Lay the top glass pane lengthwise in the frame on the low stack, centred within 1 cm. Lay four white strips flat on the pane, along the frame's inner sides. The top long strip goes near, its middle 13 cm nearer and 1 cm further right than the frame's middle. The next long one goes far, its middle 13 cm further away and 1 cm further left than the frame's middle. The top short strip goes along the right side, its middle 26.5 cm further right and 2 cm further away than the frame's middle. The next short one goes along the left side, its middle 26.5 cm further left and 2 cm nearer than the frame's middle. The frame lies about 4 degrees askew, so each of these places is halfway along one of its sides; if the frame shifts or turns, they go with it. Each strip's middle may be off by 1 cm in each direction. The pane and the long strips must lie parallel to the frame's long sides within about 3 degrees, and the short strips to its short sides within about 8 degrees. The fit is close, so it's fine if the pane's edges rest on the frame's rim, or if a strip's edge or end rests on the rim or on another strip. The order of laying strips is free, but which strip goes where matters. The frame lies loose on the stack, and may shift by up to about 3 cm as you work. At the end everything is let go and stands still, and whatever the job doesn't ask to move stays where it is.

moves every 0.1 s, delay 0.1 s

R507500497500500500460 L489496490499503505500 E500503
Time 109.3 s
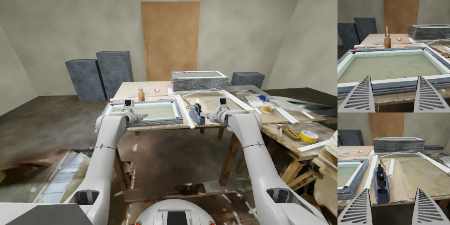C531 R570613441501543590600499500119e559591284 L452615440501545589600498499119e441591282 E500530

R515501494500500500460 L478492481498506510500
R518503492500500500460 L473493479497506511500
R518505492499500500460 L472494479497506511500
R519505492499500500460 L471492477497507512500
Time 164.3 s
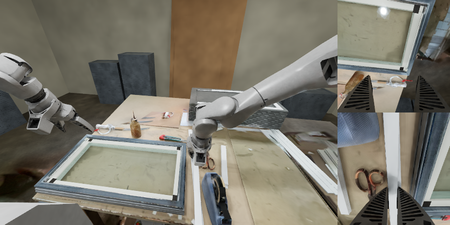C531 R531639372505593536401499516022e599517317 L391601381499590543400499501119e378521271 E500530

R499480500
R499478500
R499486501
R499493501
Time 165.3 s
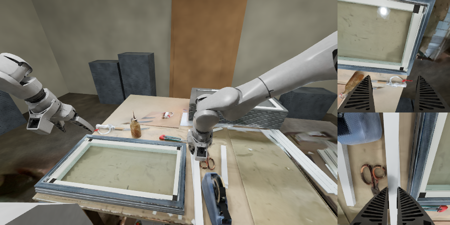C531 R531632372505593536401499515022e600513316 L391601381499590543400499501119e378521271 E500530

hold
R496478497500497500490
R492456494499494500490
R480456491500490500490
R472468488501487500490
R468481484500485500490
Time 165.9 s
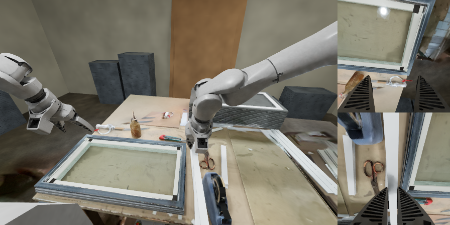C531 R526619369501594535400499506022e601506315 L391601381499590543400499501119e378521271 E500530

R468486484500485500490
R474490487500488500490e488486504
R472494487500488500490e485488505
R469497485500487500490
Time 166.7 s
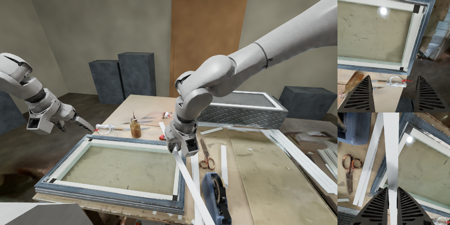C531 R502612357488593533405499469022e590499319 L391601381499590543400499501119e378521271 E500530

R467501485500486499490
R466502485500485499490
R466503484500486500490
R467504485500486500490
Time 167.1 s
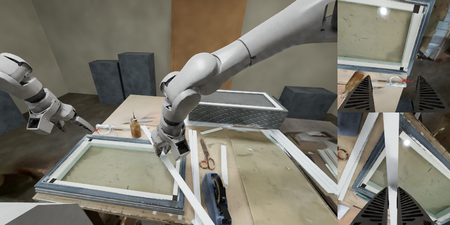C531 R489612352482593531413499451022e582498322 L391601381499590543400499501119e378521271 E500530

R465505485500486500490
R465505486500486500490e477510507
R465507486500486500490e476512506
R466509486499486499490
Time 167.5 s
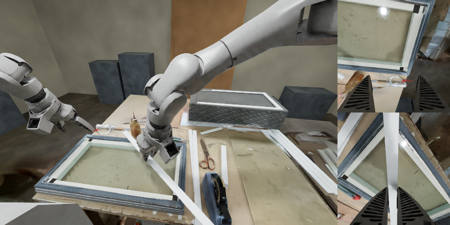C531 R475612347476593527424499436022e573500324 L391601381499590543400499501119e378521271 E500530

R465509486499486499490
R464509486500486500490
R464510486500486500490
R464510486499486500490
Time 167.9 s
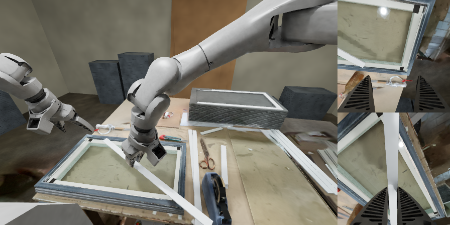C531 R461615342472593522437499422022e563503326 L391601381499590543400499501119e378521271 E500530

R478507491500491500490
R479507491500491500490
R471508489500488500490
R465509487500487499490
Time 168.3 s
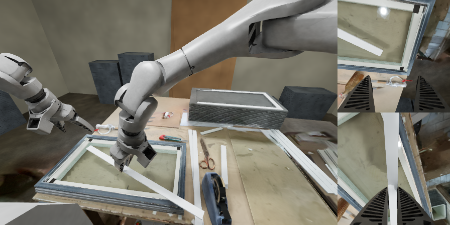C531 R451617339468593517450499414022e554506326 L391601381499590543400499501119e378521271 E500530

R465512486500486499490
R465514486500486500490e469523494
R473513488499489500490e477523495
R478514488498491499490
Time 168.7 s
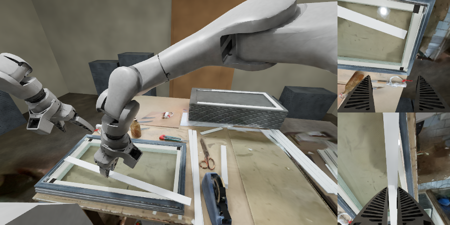C531 R438621336466593512466500406022e542511324 L391601381499590543400499501119e378521271 E500530

R479513490499491499490
R481512490500492500490
R487511493500494500490e488519495
R492512495500496500490e492521496
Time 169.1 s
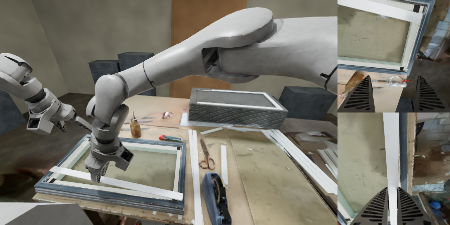C531 R430625333465593508477499403022e535517322 L391601381499590543400499501119e378521271 E500530

R495513494499497500490
R496511494499497500490
R497509497
R497509498500498499490e496515497
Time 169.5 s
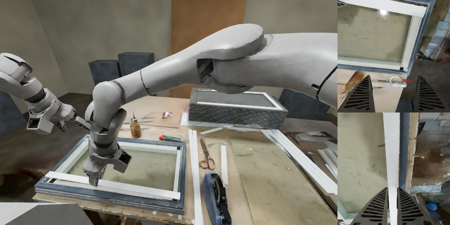C531 R427628332465593506481499402022e533522321 L391601381499590543400499501119e378521271 E500530

R497509498e496517497
R498509494499498500490
R498507496
R498504498
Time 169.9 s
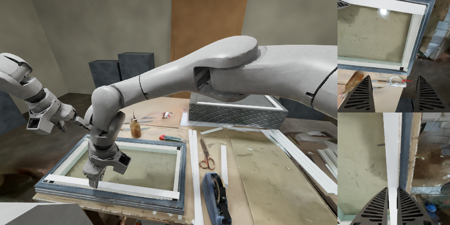C531 R427631332465594505483499401022e531526320 L391601381499590543400499501119e378521271 E500530

R498503499
R499502500
R499502500
R499502500
R499502500
hold
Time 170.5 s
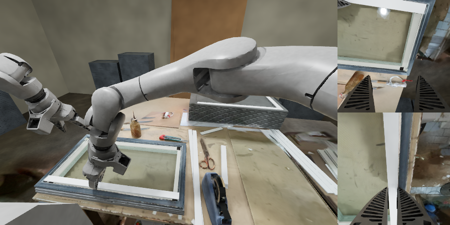C531 R426631331465594505484499401022e531526320 L391601381499590543400499501119e378521271 E500530

hold
hold
hold
R500500500500500500514 L500500500500500500460
R500500500500500500512 L500500500500500500460
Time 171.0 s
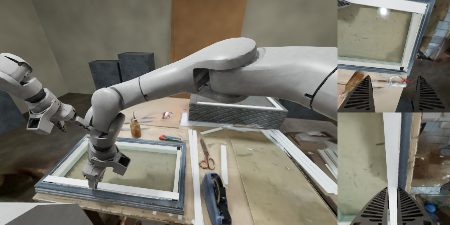C531 R426631331465593505484499401023e531527320 L391601381499590543400499501109e378521271 E500530

R500500500500500500511 L500500500500500500460
L500500500500500500460
L500500500500500500460
L500500500500500500465
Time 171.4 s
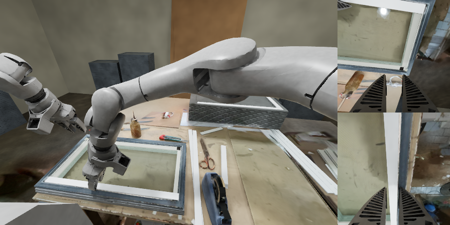C531 R426631331465593505484499401032e531527320 L391601382499590544400499501034e378521271 E500530

L500500500500500500480
L500500500500500500494
L500500500500500500506
L500500500500500500505
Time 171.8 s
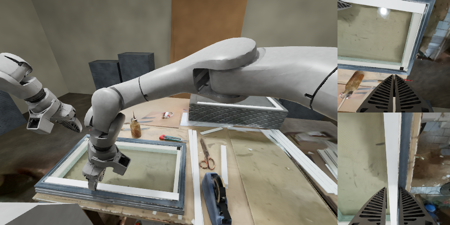C531 R426631331465593505484499401032e531527320 L391601382499590544400499501001e378521271 E500530

L500500500500500500505
R503490501
R506480502500502500500
R519477506499506499500
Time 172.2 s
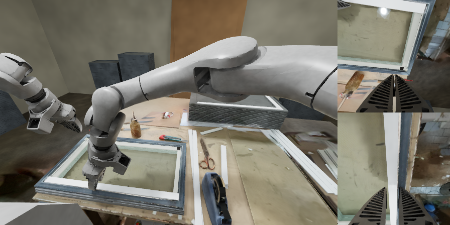C531 R427630331464593505484499401032e532526320 L391601382499590544400499501002e378521271 E500530

R531482510499509498500
R525489509500507499500e522501509
R525491509500507500500e524504508
R533495506498510499500
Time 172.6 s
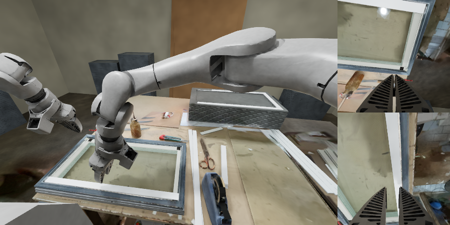C531 R435623334466594508474499403032e540523324 L391601382499590544400499501002e378521271 E500530

R534493509498511499500
R531492510499510500500 L515502499
R532492511499511500500 L530503498499501501500
R534493512499511500500 L537501500499501500500
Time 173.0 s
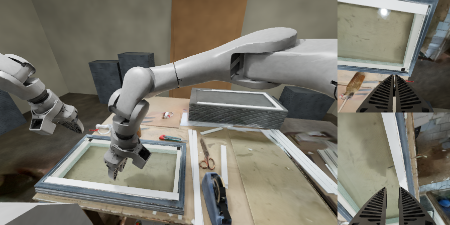C531 R448622336469594510460497408032e552523326 L395603380499591542400498501002e379521271 E500530

R525495510499508499500 L526496504
R526495509499508499500 L528497504500501500500
R531494509499510499500 L534501500
R536494512499511499500 L541497503500501499500
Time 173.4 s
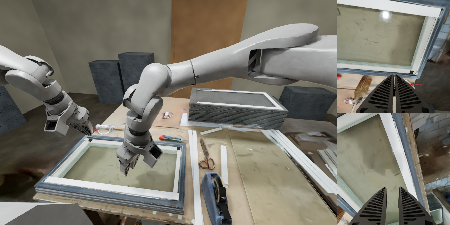C531 R459620339471595512449495414032e562521327 L406604380498592540400497502002e379522275 E500530

R525495509500508500500 L529498502
R525495509500508500500 L530498503e502497510
R531494509499510499500 L535501500499501500500e503496513
R535493511499512499500 L538496502
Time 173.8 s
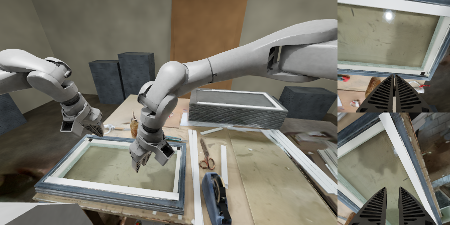C531 R470619342473595514439495421032e572520327 L419606378499592538400497503002e380523280 E500530

R525495509500508500500e522501496 L529492505
R525495509499508500500e523502495 L530499501500501499500
R530494508499510500500 L535502499498501499500e506493518
R534493510499512500500 L541499501e508486521
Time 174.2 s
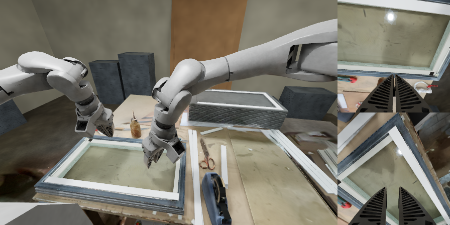C531 R481617345476596516429495429032e581519325 L430608378498593536400497504002e382524285 E500530

R525495508499508499500 L529488507
R525495508499508499500 L529490506502501499500
R531495508499510499500 L534500500499501500500
R536494510499511499500 L540496503499501499500
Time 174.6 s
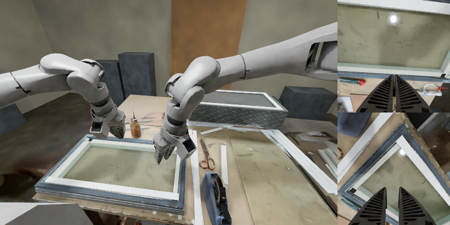C531 R492616347479596518421494439032e589518322 L442609377499594535400497505002e385520292 E500530

R525494508500508500500 L530489507
R525494508500508500500 L530492505
R531495508499510499500 L535499500500501499500
R536494511499512499500 L540498501499501499500
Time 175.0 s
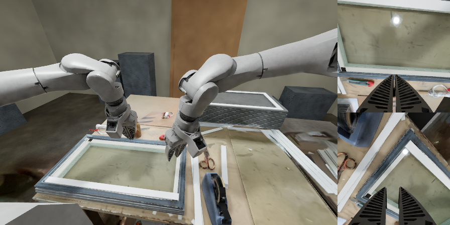C531 R503615350482597519414494449032e598517318 L455609377499594533400497506002e390516300 E500530

R525494508499508500500 L530497502e516484519
R525495507499508500500 L530495504500501500500
R531495507499509499500e517490487 L535495503
R536494509499511499500e519488485 L540501499499501499500
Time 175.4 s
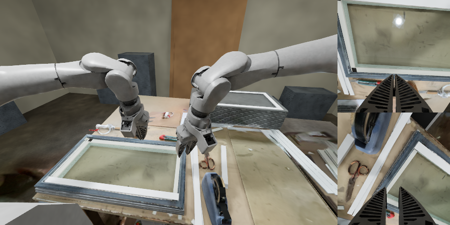C531 R515614353486597519408494461032e605516314 L467610376499595532400497507002e397511308 E500530

R523492509500508500500 L529500500
R524494508500508500500 L529501500499501500500e522486516
R531496507499509499500 L534503498e528484519
R536496508499510499500 L542496502500501499500
